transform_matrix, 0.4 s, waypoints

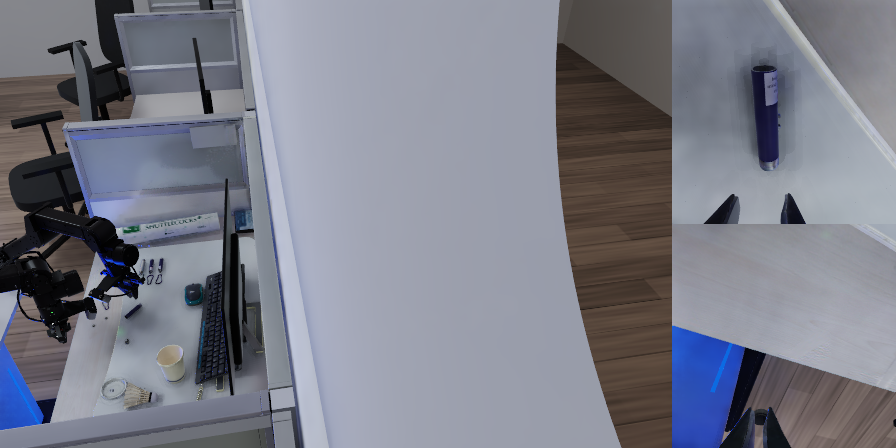R 298 -160 147, -1 -1 -100, 36 -93 1, 7. L 451 29 110, 19 -6 -98, -78 59 -19, 22. Camera 874 -1278 1305, 13 79 -60, 99 -16 0
right matrix: 0.933 0.359 -0.008 0.298 0.358 -0.933 -0.015 -0.160 -0.013 0.011 -1.000 0.147; gripper: 0.007
left matrix: -0.591 -0.785 0.188 0.451 -0.805 0.591 -0.062 0.029 -0.062 -0.188 -0.980 0.110; gripper: 0.022

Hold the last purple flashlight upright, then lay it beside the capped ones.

right matrix: 0.932 0.362 -0.013 0.298 0.362 -0.932 -0.016 -0.160 -0.018 0.011 -1.000 0.147; gripper: 0.000
left matrix: -0.587 -0.790 0.177 0.450 -0.808 0.587 -0.059 0.028 -0.057 -0.177 -0.982 0.105
